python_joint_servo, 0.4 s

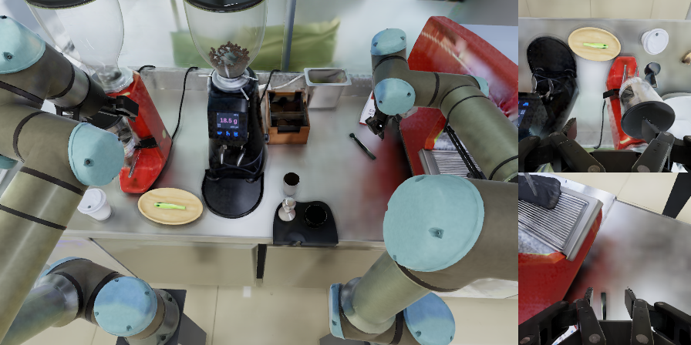R joints 85 -86 101 -107 -111 -33, 517 -337 247, -1 -35 -94, -47 83 -30, 47. L joints 73 -126 112 -102 -82 -16, 370 392 417, 45 1 -89, -2 100 0, 87. Camera -114 49 934, 55 0 -83, 4 -100 2
right.servo_j([1.480, -1.497, 1.763, -1.872, -1.929, -0.574])
right.gripper.move(0.047)
left.servo_j([1.266, -2.206, 1.961, -1.788, -1.437, -0.275])
left.gripper.move(0.087)

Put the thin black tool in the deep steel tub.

right.servo_j([1.509, -1.036, 1.341, -1.628, -1.956, -0.680])
